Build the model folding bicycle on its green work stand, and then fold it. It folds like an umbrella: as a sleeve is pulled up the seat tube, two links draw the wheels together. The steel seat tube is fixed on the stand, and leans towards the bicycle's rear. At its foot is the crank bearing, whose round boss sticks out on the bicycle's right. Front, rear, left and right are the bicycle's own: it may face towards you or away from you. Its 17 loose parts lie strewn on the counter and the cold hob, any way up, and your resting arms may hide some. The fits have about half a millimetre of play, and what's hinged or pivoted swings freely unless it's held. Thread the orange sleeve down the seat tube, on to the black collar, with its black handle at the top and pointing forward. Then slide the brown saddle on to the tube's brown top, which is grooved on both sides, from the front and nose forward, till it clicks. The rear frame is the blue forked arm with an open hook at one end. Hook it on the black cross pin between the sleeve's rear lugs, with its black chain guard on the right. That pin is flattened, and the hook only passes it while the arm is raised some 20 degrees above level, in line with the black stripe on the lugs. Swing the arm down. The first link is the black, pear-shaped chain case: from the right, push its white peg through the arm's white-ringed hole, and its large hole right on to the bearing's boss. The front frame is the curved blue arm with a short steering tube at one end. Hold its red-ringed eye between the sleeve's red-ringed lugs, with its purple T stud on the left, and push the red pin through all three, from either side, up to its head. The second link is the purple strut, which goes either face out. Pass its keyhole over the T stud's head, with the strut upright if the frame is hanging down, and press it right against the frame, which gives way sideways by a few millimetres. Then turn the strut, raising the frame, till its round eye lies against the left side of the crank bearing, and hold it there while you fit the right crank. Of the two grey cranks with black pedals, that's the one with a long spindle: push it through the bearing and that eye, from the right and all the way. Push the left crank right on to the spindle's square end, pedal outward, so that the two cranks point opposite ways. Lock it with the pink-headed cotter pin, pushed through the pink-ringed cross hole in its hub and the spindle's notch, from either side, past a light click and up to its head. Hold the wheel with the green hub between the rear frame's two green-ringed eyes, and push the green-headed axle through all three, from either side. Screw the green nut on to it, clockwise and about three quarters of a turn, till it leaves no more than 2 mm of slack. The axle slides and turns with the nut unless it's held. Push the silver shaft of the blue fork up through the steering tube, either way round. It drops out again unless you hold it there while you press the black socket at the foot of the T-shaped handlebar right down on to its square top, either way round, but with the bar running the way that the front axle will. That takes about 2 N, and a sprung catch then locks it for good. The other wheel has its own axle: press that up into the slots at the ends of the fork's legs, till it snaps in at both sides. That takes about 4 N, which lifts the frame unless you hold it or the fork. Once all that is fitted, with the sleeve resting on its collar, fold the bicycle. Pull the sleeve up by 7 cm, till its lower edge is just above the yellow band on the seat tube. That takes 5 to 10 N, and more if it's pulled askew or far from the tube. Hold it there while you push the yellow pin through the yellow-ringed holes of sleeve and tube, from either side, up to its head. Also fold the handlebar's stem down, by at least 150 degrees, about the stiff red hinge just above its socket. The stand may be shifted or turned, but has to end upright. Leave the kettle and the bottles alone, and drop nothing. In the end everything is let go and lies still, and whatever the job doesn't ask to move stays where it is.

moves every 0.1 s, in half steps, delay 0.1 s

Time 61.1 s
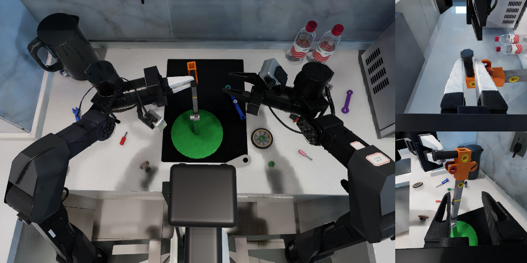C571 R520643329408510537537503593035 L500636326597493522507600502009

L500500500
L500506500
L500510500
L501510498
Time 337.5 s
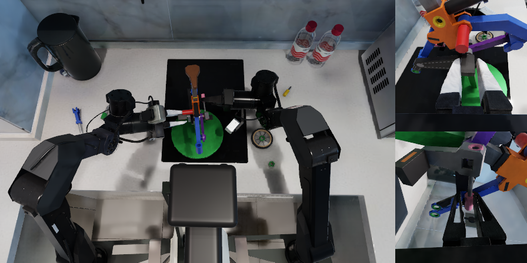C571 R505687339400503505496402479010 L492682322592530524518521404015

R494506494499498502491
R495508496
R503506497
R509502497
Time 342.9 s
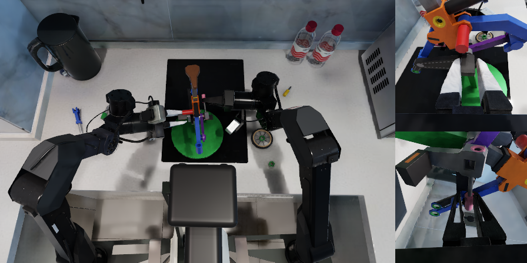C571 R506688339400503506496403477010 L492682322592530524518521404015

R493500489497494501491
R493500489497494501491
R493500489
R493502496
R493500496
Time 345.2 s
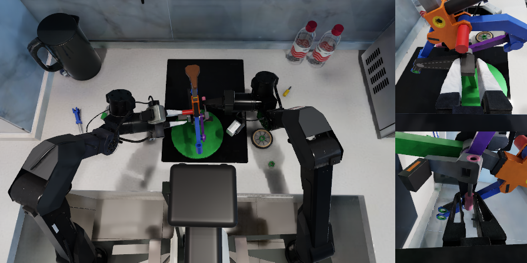C571 R506688337400506504494401488010 L492682322592530524518522404015

hold
hold
R499498497502500501491
R497498497504500501491
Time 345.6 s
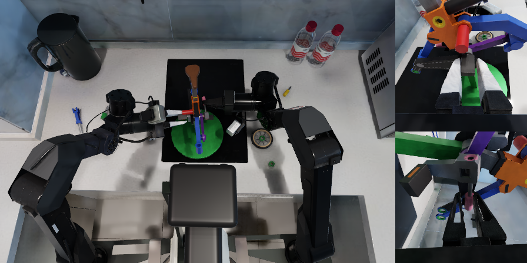C571 R506688337400505504494401487010 L492682322592530524518522404015

R497498497504500501491 L502500501
R495496496504498499491
R493496496506498500491
R493496496 L504498501
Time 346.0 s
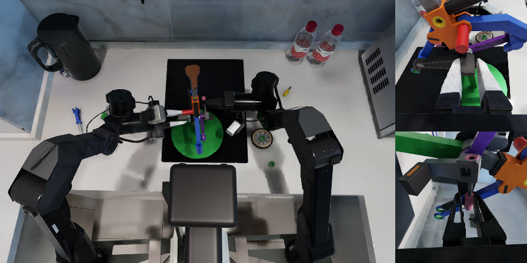C571 R506688337400505505494401484010 L492682322592530524518521404015

R491494495506498502491 L504498501
R491494495508498502491
R491494495508498502491 L504498501
R491494495506498502491
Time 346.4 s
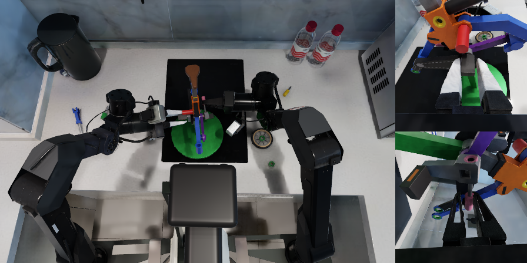C571 R506688337400505505495402481010 L492682322592531524518521404015

R491494495
R491494495
R491494495
R491494495
R491496495
R491496495
R491496495
R491496495
R491494495
R491496495
R495496494
R499496496
R503496497
R505498497
R505496497
R505494497
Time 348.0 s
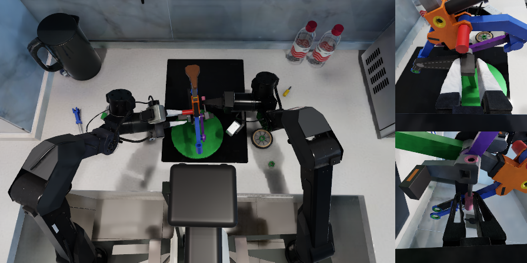C571 R506687337400504505495402480010 L492682322592531524518521404015

R505494497
R503492497
R501492496
R499492496
R497492495
R495492496
R493494496
R491494495
R491496495
R489498494
R489498494
R489498494
R489498494
R489496494
R489496494
R489496494
R489496494
R489496494
R489496494
R489496494
R489496494
R489496494
R491496495 L503498505490500497490
R491494495 L502496507478500495490
R491494495 L501498509474502496490
R491494495 L501498509476502497490
R491496495 L504498501501502498490
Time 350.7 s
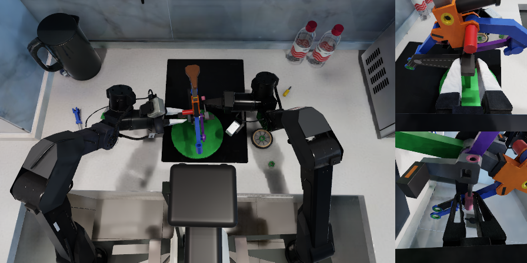C571 R506688337400505505494402480010 L492682323593532520519507402015

R491498495 L504500495525500502490
R491498495 L505500491539500504490
R491498495 L506500489541500504490
R493498496 L504500489539500504490
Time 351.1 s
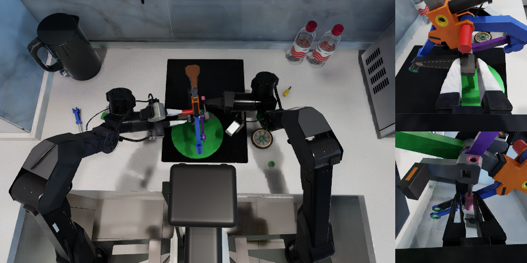C571 R506687337400504505495402479010 L493682322592530524518521404015

R493500496 L503502490536500505490
R493500496 L503500499508500501490
R493498496 L503496505480500496490
R493498496 L501496511466502495490
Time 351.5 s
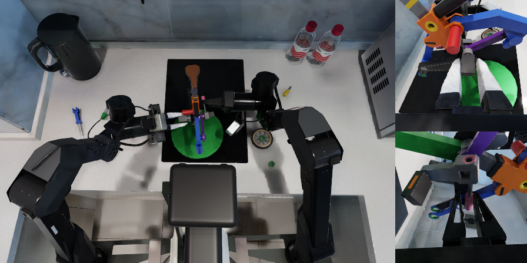C571 R506687337400504504495402479010 L493682321592529528518533407015

R493496496 L501496511464502495490
R492494493 L500498513468502494490
R492494493 L501498511470502495490
R492498493 L501500503498500499490
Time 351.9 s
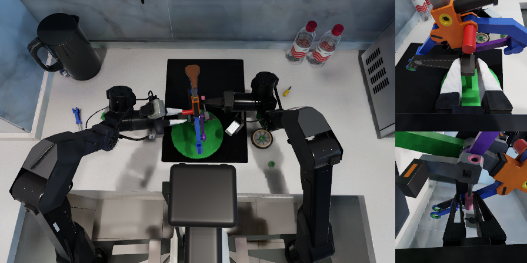C571 R506688337400505505494402479010 L492682323592532521519509402015

R492498493 L503500497525500502490
R492498493 L503500490537502503490
R492498493 L504500489536500505490
R492498493 L503498497514500502490
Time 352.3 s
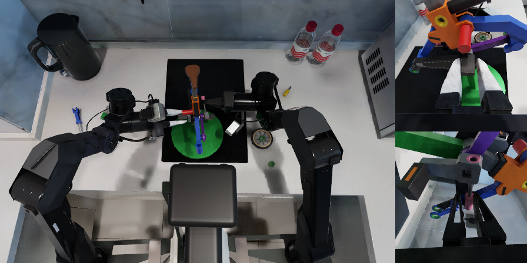C571 R506687337400504505495402479010 L493682322592530524518521404015

R494496494 L501498503492500498490
R493496496 L501498503490502497490
R493498496
R494498494
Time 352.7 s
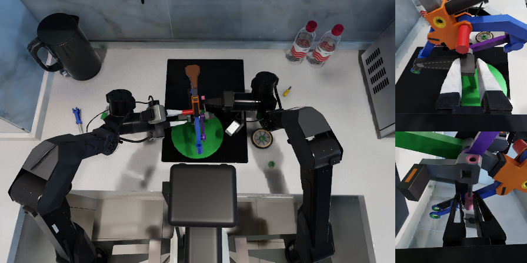C571 R506687337400504505495402479010 L493682322592530524518521404015

R494496494
R494496494
R492496493
R494498494
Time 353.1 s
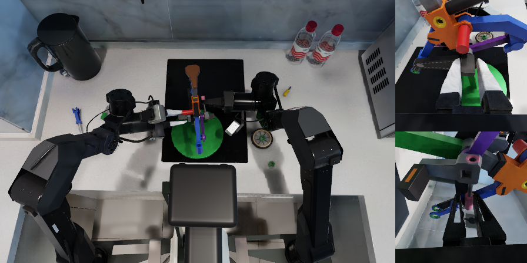C571 R506687337400504505495402479010 L493682322592530524518521404015

R492498493
R492498493
R494498494
R498500499500500500491
R503502505
R503500511498500499491
R503498518
R506498521490502499491
R510502520482502498491
R519504519472504495491
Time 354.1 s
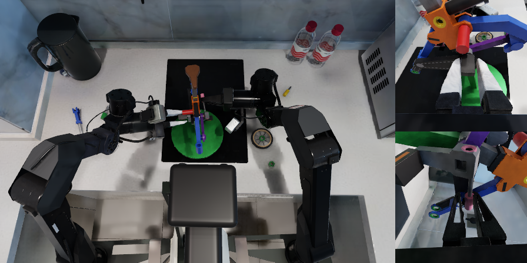C571 R505687339400505504495402483010 L493682322592530524518521404015

R524504516464506495491
R533506515454508494491
R536506511445506493491
R534506500431506493491
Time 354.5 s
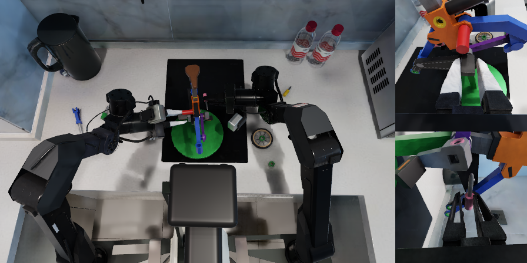C571 R508689340401509503491401514010 L493682322592530524518521404015

R530508491421506492491
R517508472415502490491
R510506463411498489491
R505498458416496488491
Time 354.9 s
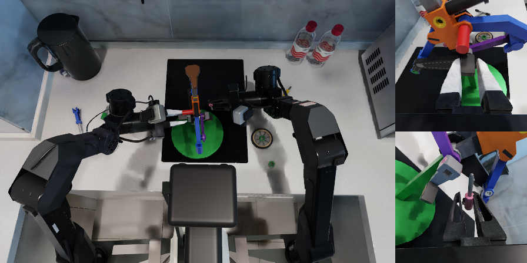C571 R511691336401517497485426566010 L493682322592530524518521404015

R505494458422498488491
R503494463438498491491
R503492470452498491491
R504492482470500495491
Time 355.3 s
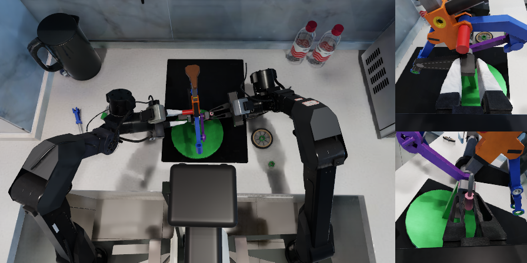C571 R512691327403520485480469593010 L493682322592530524518521404015

R503494490482502496491
R503496497492502498491
R504496501
R504498501
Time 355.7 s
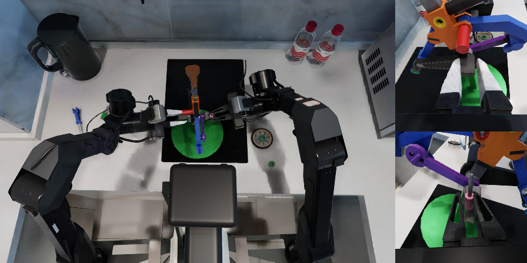C571 R512690325403520483479480596010 L493682322592530524518521404015

R504500501
R503500503
R503498503
R505498504
R504500501
R504500501
R503500503
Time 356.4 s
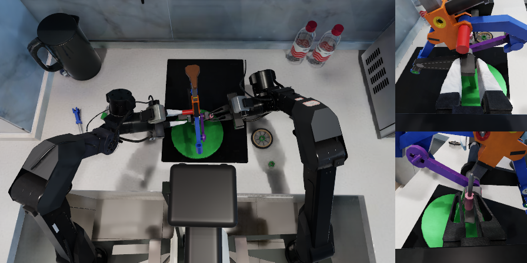C571 R512690325403520483479481596010 L493682322592530524518521404015

R505498504
R505498504
R505500504
R505500504
R503498503
R505498504
R505500504
R505500504
R505500504
R505500504
R505500504
R503500503
hold
R501500504
R499502508
R498502508
R496504507
R494504505
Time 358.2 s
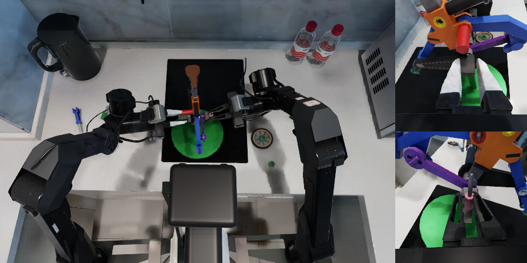C571 R511689326403520483479480596010 L493682322592530524518521404015

R495502503
R494502500
R492502498
R492502498
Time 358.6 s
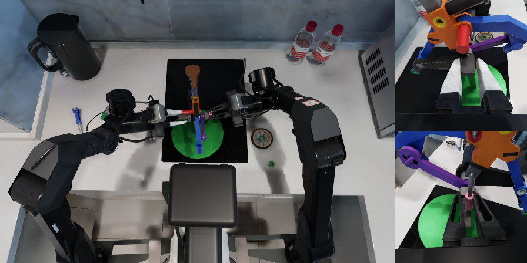C571 R511690327403520484480480596010 L493682322592530524518521404015

R493502496
R492502493
R490502491
R488500490
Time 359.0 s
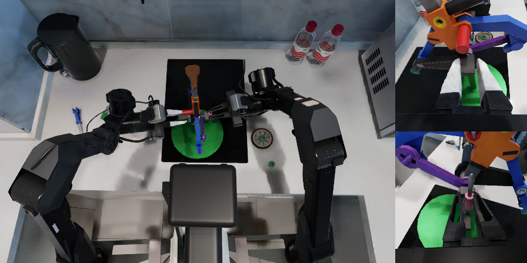C571 R511690327403520485481480596010 L493682322592530524518521404015

R487500488
R487500488
R485500487
R483500486
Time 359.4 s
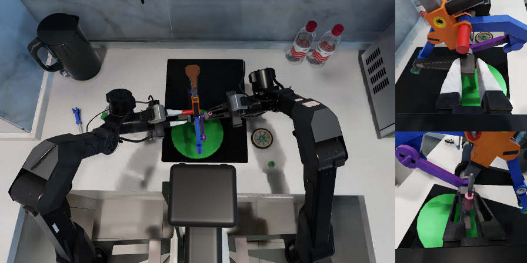C571 R511690327403521486481480596010 L493682322592530524518521404015

R483500488
R500500500500500500491
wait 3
R499498497
R497496497
R497496495
R497494495
R495492494
R495492494
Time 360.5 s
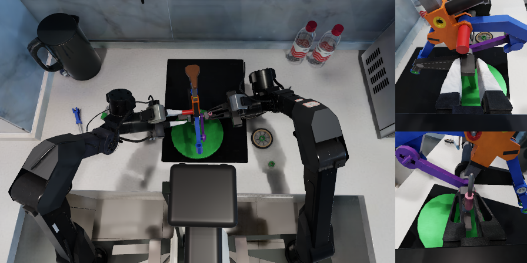C571 R511690327403521486482480596010 L493682322592530524518521404015

R494492492
R492492491
R492490491
R488490490
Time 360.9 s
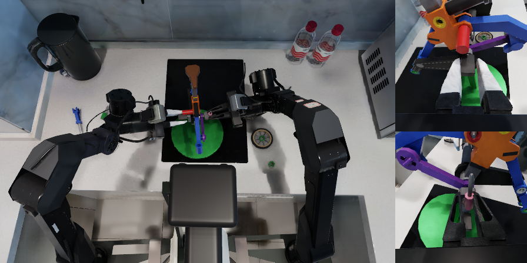C571 R511689327403522487483481597010 L493682322592530524518521404015

R489492488
R487492488
R487492488
R486492485
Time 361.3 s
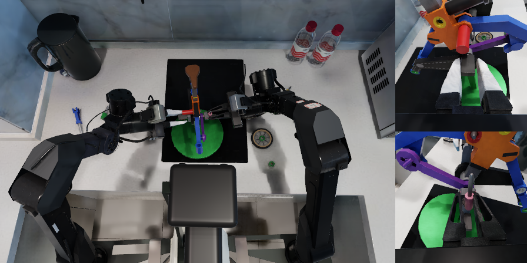C571 R511689327403522488483481597010 L493682322592530524518521404015

R486492485
R485492487
R487492488
R487492488
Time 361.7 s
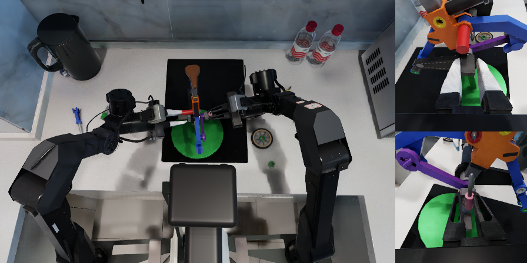C571 R511689327403522488484480597010 L493682322592530524518521404015

R485494487
R485494487
R485494487499494504491
R485492487499494504491
R499498496499498502491
R513504506500502500491
R522506509501502496491
R531506514504504495491
R542508532519508485491
R548514547533512475491
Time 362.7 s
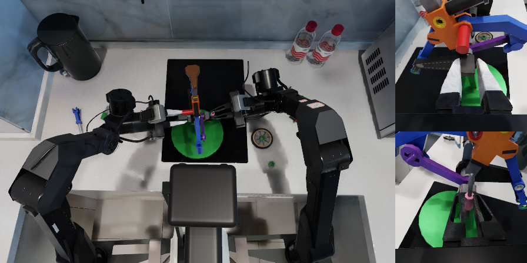C571 R514690328404525489483477596010 L493682322592530524518521404015

R558532560545514458491
R566554565552514443491
R579574556548508429492
R587588544542502421491
